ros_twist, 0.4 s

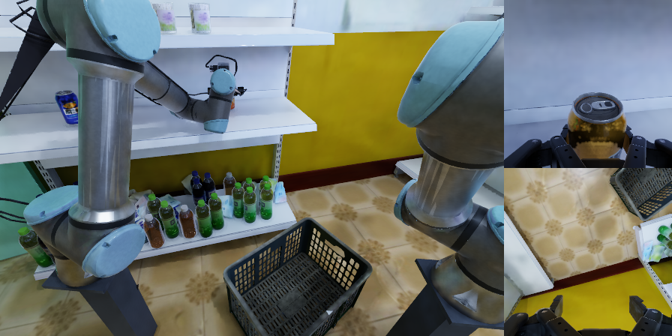R 375 -547 929, 49 0 -87, 1 100 1, 88. L 645 209 784, 91 14 -40, 15 -99 0, 67. Camera -347 15 1086, 82 7 -57, 9 -100 0

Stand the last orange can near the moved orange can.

right_twist: {linear: {x: 0.000, y: 0.000, z: 0.000}, angular: {x: 0.00, y: 0.00, z: 0.00}}
right_gripper: {position: 0.088}
left_twist: {linear: {x: -0.001, y: -0.001, z: 0.054}, angular: {x: 0.00, y: 0.00, z: 0.00}}
left_gripper: {position: 0.026}
